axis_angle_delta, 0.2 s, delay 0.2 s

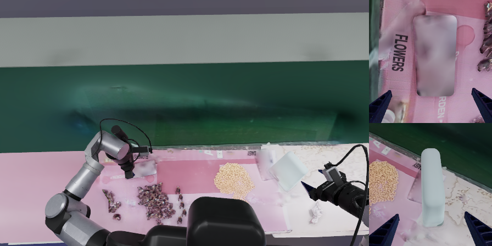R 332 -430 267, 62 36 -70, 58 -81 9, 86. L 377 321 92, 6 -16 -99, -96 -29 -1, 103. Camera 44 59 1234, 45 3 -89, 8 -100 1

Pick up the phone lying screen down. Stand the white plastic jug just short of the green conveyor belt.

right position: 4.3 2.4 -5.6; rotation: 0.28 0.44 0.86 1.2; gripper: 7.8
left position: -0.1 -1.9 -5.9; rotation: -0.75 0.57 -0.34 1.1
